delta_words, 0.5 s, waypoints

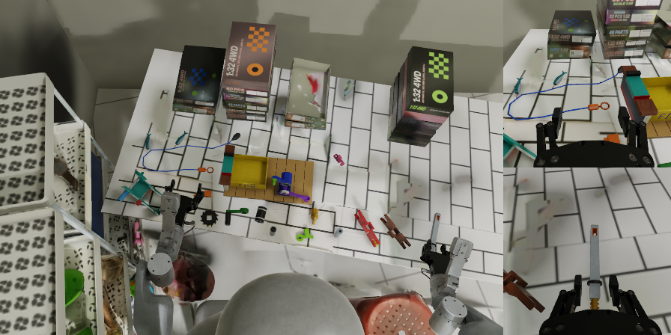R 552 1188 240, 28 57 77, 95 -2 -33, 33. L -168 1111 394, 14 27 95, 99 0 -15, 69. Camera 1236, 1 93 38, 100 -2 0

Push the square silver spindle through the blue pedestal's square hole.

R right 3 down 5 near 2 tipaway 1 cw 1 tipleft 1 open 1
